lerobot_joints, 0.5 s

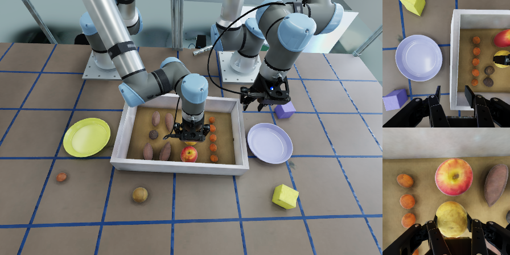R joints 121 -59 99 -133 -92 34, 471 65 39, 0 0 -100, -5 -100 0, 57. L joints -83 -83 -122 -64 90 8, 424 287 192, 0 0 -100, -5 -100 0, 53. Camera 813 20 708, -50 6 -86, 2 100 6
{"right_j1.pos": 121.2, "right_j2.pos": -58.9, "right_j3.pos": 99.3, "right_j4.pos": -133.3, "right_j5.pos": -91.7, "right_j6.pos": 34.2, "right_grip.pos": 65, "left_j1.pos": -83.3, "left_j2.pos": -83.0, "left_j3.pos": -122.2, "left_j4.pos": -63.9, "left_j5.pos": 90.2, "left_j6.pos": 8.0, "left_grip.pos": 60}

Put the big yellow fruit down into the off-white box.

{"right_j1.pos": 121.2, "right_j2.pos": -58.0, "right_j3.pos": 99.8, "right_j4.pos": -134.6, "right_j5.pos": -91.5, "right_j6.pos": 34.2, "right_grip.pos": 87, "left_j1.pos": -83.3, "left_j2.pos": -83.0, "left_j3.pos": -122.2, "left_j4.pos": -63.9, "left_j5.pos": 90.2, "left_j6.pos": 8.0, "left_grip.pos": 60}
